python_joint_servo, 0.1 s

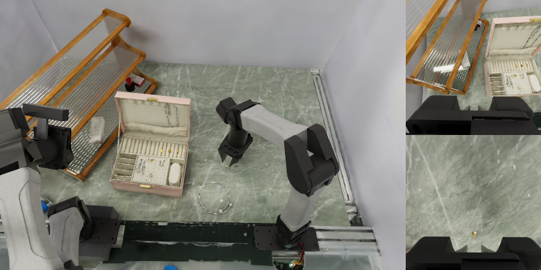R joints 31 103 71 -59 2 65, 240 -122 46, 2 -3 -100, -57 -82 2, 27. L joints 28 38 49 -68 21 28, 147 326 239, 63 -11 -77, -16 -99 0, 16. Camera -183 -2 922, 52 -3 -85, 1 -100 4
right.servo_j([0.538, 1.794, 1.247, -1.027, 0.036, 1.141])
right.gripper.move(0.027)
left.servo_j([0.495, 0.661, 0.863, -1.178, 0.372, 0.487])
left.gripper.move(0.016)

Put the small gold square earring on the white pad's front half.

right.servo_j([0.537, 1.795, 1.233, -1.007, 0.036, 1.138])
right.gripper.move(0.026)
